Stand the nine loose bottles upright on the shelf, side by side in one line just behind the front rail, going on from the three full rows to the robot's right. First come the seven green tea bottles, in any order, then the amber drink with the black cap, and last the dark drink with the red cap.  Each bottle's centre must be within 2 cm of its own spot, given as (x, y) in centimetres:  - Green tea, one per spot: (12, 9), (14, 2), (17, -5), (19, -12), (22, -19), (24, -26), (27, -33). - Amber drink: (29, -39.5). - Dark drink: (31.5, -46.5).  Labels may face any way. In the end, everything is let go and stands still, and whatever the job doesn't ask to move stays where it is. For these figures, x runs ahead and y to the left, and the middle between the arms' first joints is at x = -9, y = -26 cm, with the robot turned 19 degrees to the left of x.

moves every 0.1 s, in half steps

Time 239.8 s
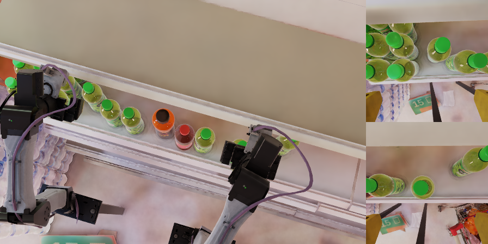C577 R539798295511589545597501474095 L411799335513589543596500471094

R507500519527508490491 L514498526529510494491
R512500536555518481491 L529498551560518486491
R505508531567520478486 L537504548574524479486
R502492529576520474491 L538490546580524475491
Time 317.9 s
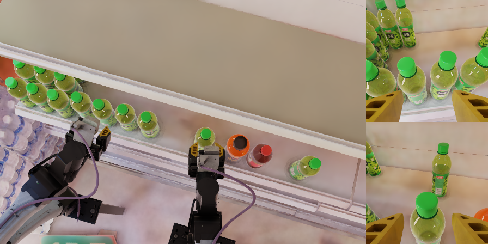C577 R511819304502530595600500498049 L434812319531552579593500463050

hold
hold
hold
hold
R498498519504498500500
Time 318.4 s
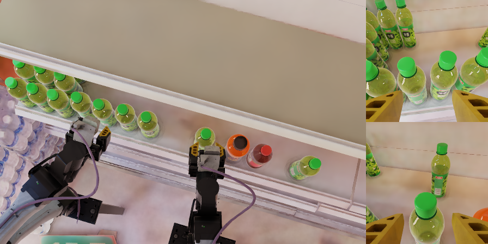C577 R511818304503530595600500497049 L434812319531552579593500463050

R497496536511498501500
R496506551509498500500
R496512556507498499500
R496514547504498500500
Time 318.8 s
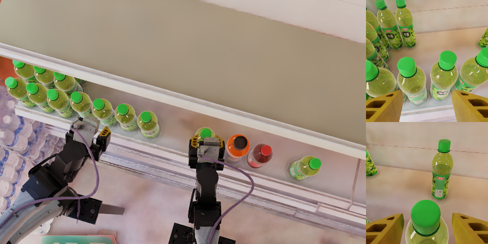C577 R511824311503532595600500497049 L434812319531552579593500463050

R497514536503498499500
R498504519
R498490510
R497486503
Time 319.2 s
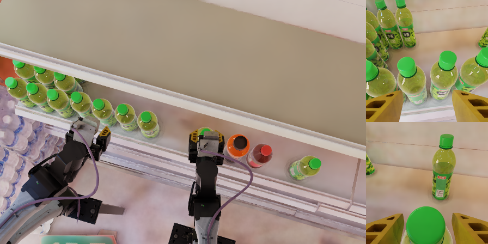C577 R511826315503532595600500497049 L434812319531552579593500463050

R497490501
R497494501
R497496501
R497496501
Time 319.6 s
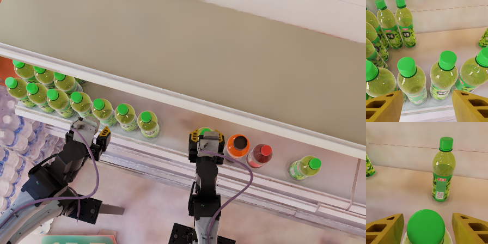C577 R511825315503531595600500497049 L434812319531552579593500463050

R498498499
R498498499500498500460
R498500499500500500460
R498500499500500500471
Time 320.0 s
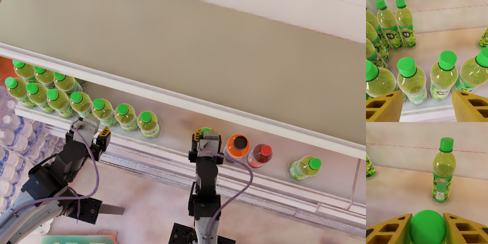C577 R511825315503531595600500497030 L434812319531552579593500463050

R498498499500500500471
R498500499500500500471
R498472499
R498444499
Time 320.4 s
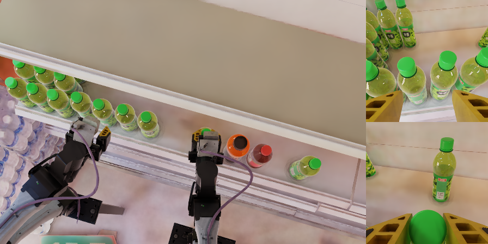C577 R511825315503532595600500497030 L434812319531552579593500463050

R500444500
R499446502
R500446504511500501490
R499446506513500500490
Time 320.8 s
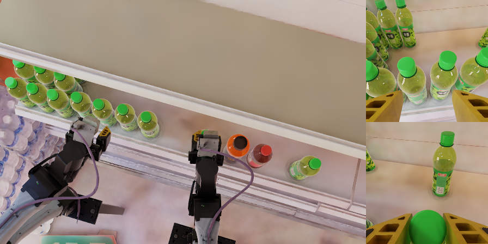C577 R511825314503537593600500497030 L434812319531552579593500463050

R500444509515500500490
R500446509515500500490
R500446509515500500490
R500448509515500500490
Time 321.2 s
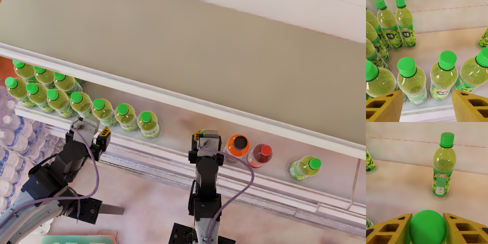C577 R511824314503538593600500497030 L434812319531552579593500463050

R500454509515500500490
R500462509515500500490
R499470506513500500490
R499476506511500501490
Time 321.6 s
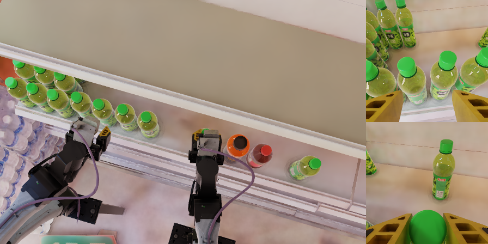C577 R511821314503535593600500497030 L434812319531552579593500463050

R499478506511500501490
R499484506509500500490
R500488504
R499494502
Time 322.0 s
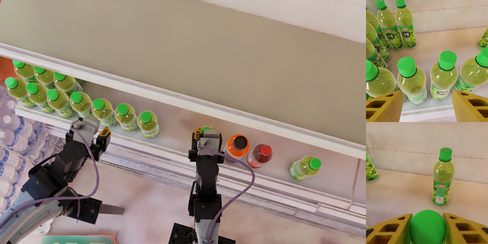C577 R511818315503531595600500497030 L434812319531552579593500463050

hold
R500504500
R500504500
R500504500
R500504500
R500504500
R500504500
R500504500
R500504500
R480502506500494500490
R458498514502490501490
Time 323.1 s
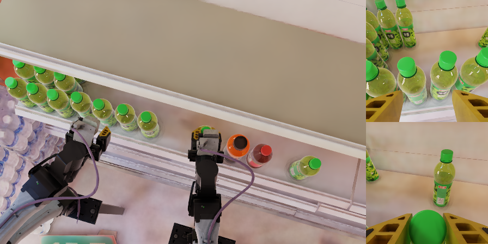C577 R509818315501531595600500499030 L434812319531552579593500463050

R422496526502480501490
R400494535502476501490
R397492536502476501490
R405486533504480502490
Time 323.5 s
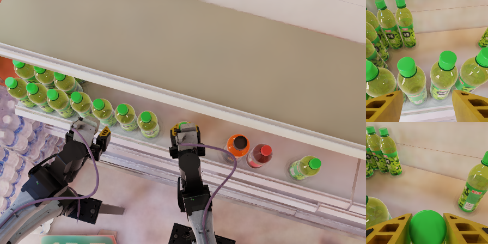C577 R492820319485533593599499516030 L434812319531552579593500463050

R430486527504486502490
R450488523504492502490
R477492516
R495494511
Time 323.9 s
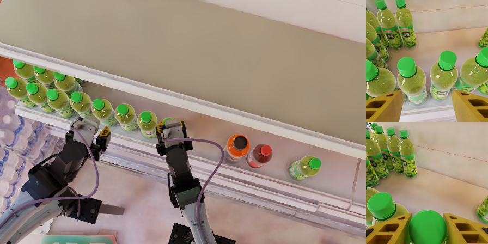C577 R483819321477532592597499524030 L434812319531552579593500463050

R505494509
R506494507
R506494507
R504496506
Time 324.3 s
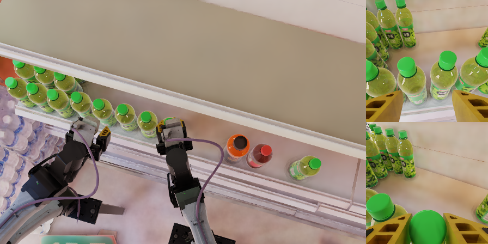C577 R483819321479532592597499523030 L434812319531552579593500463050

R503502508
R501510507504502502490
R500522504
R502532501
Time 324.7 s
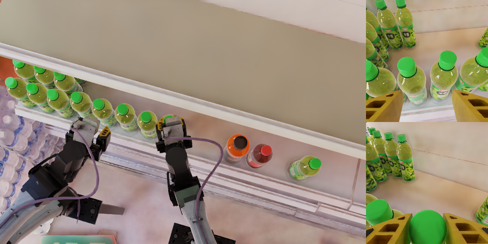C577 R483818323479529594598499522030 L434812319531552579593500463050

R503544495
R503554493492500498490
R504552491490500498490
R504546491490500498490
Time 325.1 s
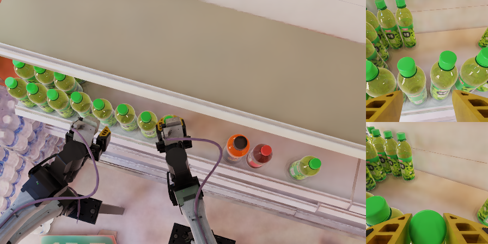C577 R483821323479529593598500522030 L434812319531552579593500463050

R504538491492500498490
R504536491494500499490
R504536491494500499490
R504536491492500498490
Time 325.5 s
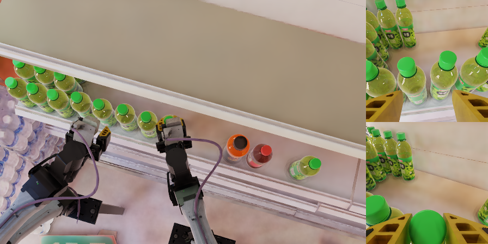C577 R483821323479528594598500522030 L434812319531552579593500463050

R504534491493500497490
R504534491493500497490
R504532491493500497490
R503522493
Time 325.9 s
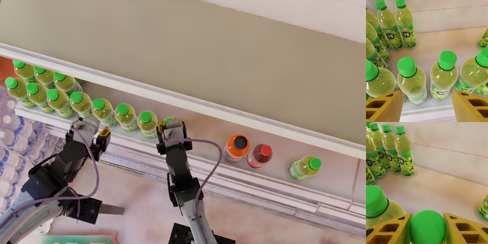C577 R483825322479531593598500522030 L434812319531552579593500463050

R502508496
hold
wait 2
R501502498498500499521
R501502498498500499521
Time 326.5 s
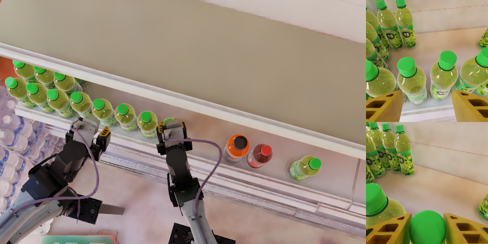C577 R483824322479529593598500522040 L434812319531552579593500463050

R501502498498500499518
R503526495488500497500
R503544493483500494500
R503546493481500493500
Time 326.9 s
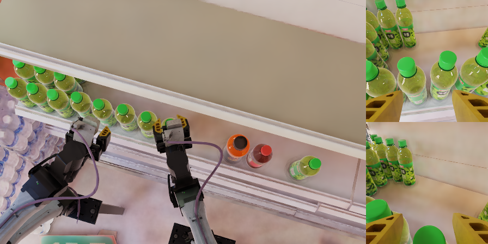C577 R483820323479523595598501522050 L434812319531552579593500463050

R507544470479500493500
R513538449477500492500
R520516439488500497500
R525504437496500498500
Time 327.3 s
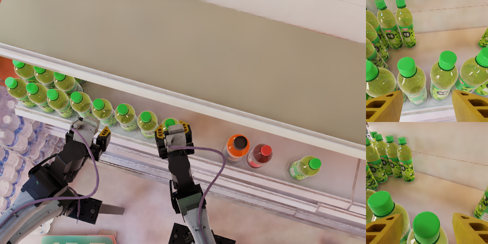C577 R485818317479524595598500521050 L434812319531552579593500463050

R538512456503506499500
R552520473504510500500
R572520502509520500500
R581506524517526501500
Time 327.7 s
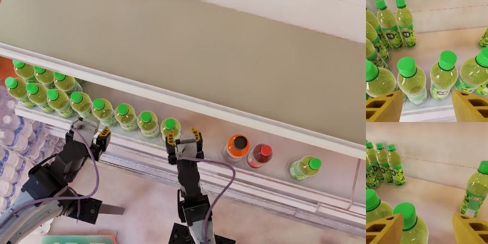C577 R495817314488518598599501512050 L434812319531552579593500463050

R578500545520528500500
R577502558522530501500
R561524555512524499500
R547542546502518496500
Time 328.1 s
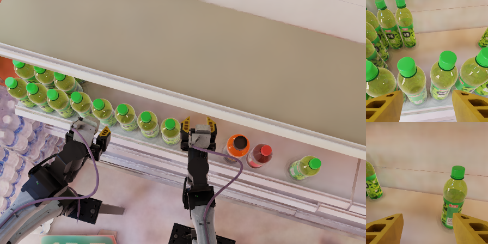C577 R506820324503513599600500497050 L434812319531552579593500463050

R527528523501510498500
R515514509503506499500
R506504501
R505508498
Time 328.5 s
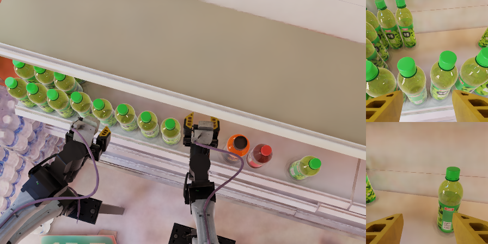C577 R508820327506511599600500494050 L434812319531552579593500463050

R505516498
R503520497
R503522497495502497500
R503518497
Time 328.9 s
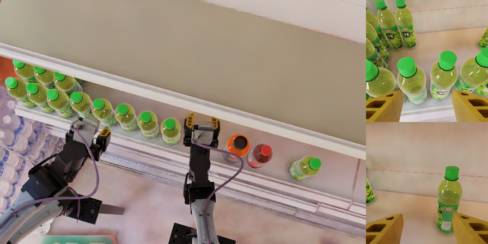C577 R508821327506511599600500494050 L434812319531552579593500463050

R503512497
R501504498
hold
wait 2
R513494524509506500500
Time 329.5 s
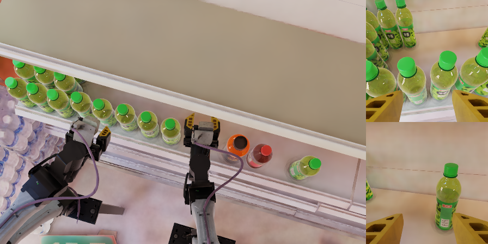C577 R508822327507512599600499493050 L434812319531552579593500463050

R529486547518514499500
R543492573518520499500
R548480586521522499500
R548456595525522498500
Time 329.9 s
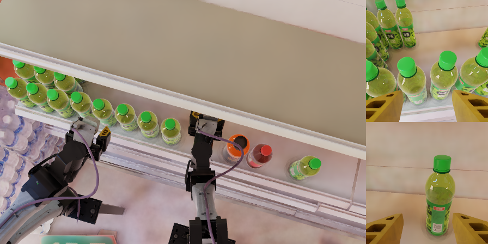C577 R514829337516512598599498484050 L434812319531552579593500463050

R548450595525522498500
R541454583521518499500
R534464573516514499500
R521474545512508499500
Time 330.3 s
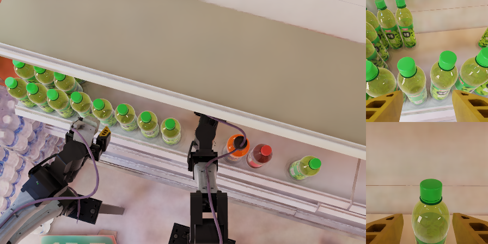C577 R520826350525505597597498475050 L434812319531552579593500463050

R511480525507504499500
R504484511
R503482508
R502482510
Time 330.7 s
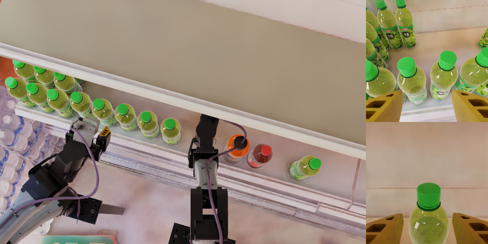C577 R521826351526504596596498474050 L434812319531552579593500463050

R500482509
R501486507
R500492504
hold
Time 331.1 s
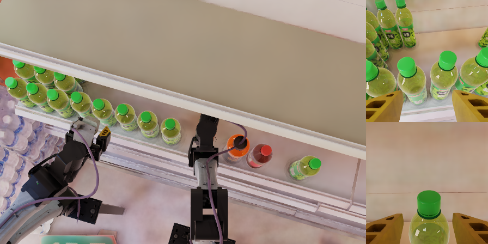C577 R521824352526502596596499474050 L434812319531552579593500463050

hold
hold
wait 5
R507504523
R514506546
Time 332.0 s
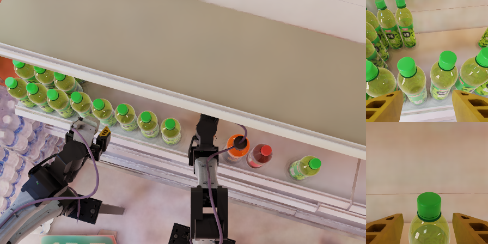C577 R522823354527502596596499473050 L434812319531552579593500463050

R519508559
R517510554
R505510531
R498510514497494501500
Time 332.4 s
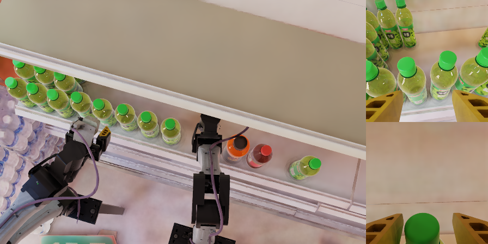C577 R526824362529500596596499471050 L434812319531552579593500463050

R492512503496494500500
R493510501496494500500
R493510501496496500500
R493510501496496500500
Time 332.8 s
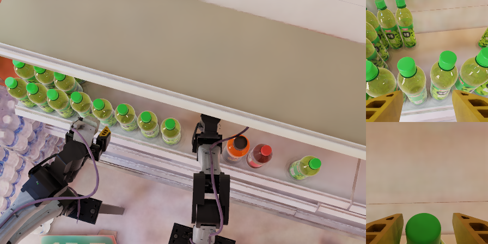C577 R526824362528500596596499472050 L434812319531552579593500463050

R493510501
R496508500
R496506500497498501460
R498504499499498502460
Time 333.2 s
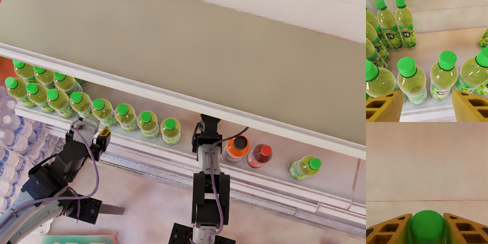C577 R525825362527502596596499473030 L434812319531552579593500463050

R498502499499500502470
R500502500499500502471
R501502498500500500471
R501502498500500500471
R500492500
R501480498
R501480498
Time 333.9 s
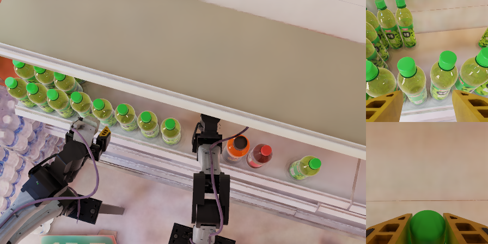C577 R525825363527502596596499473030 L434812319531552579593500463050

R501482498
R501482498
R499482497
R499482497
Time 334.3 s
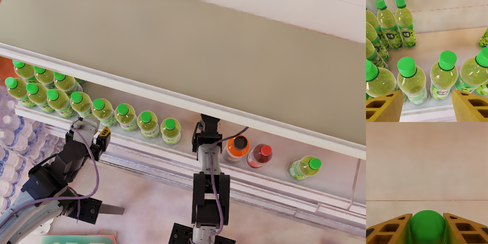C577 R525825363527503596596498473030 L434812319531552579593500463050

R499482497
R501482498
R501482498
R501482498
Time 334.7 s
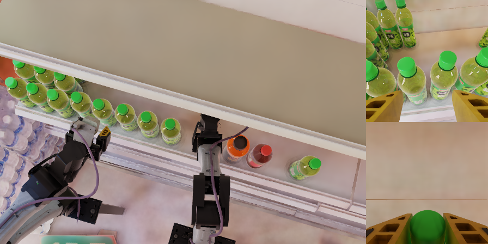C577 R525825363526504596596498474030 L434812319531552579593500463050

R501482498
R501484498
R500484500
R500484500
R500484500
R500484500
R500484500
R500484500
R500484500
R500484500
R500486500
R494484475506502501490
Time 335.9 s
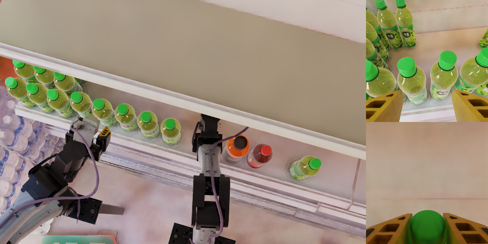C577 R525825362526505596596498474030 L434812319531552579593500463050

R487482452506502501490
R479484426506500501490
R473486415506500501490
R464488415509496500490
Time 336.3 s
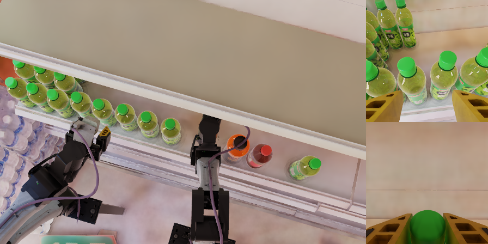C577 R522824351526506596597498474030 L434812319531552579593500463050

R463490419508492502490
R457494423506484501490
R449498424504476502490
R433492425501458503490
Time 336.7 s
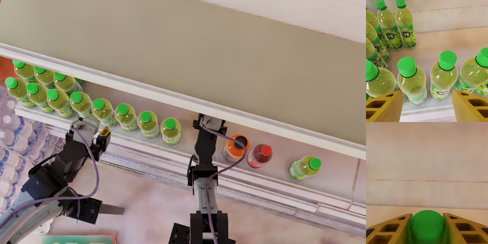C577 R517824337520506598598498481030 L434812319531552579593500463050

R418486425499440502490
R413478431503428503490
R413470435505420503490
R424476440507422503490
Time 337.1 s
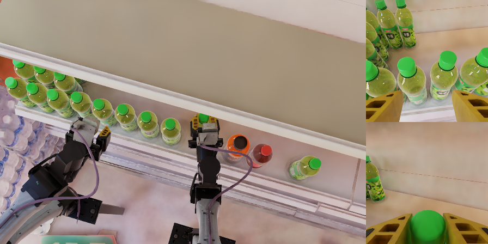C577 R508820325489505599599500511030 L434812319531552579593500463050

R424484440508422502490
R439494450506436501490
R456498457504448500490
R471496473504466500490
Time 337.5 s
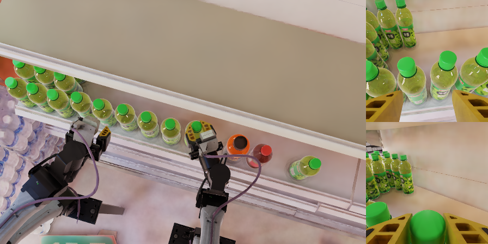C577 R503820318463504593593501537030 L434812319531552579593500463050

R479494484504478500490
R482494492504486500490
R489496495504492500490
R495496497504496500490
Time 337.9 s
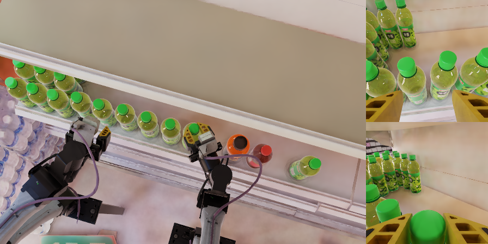C577 R501819317457504590590502543030 L434812319531552579593500463050

R496496498
R496500498507498499490
R498504499512498499490
R499514502510498498490
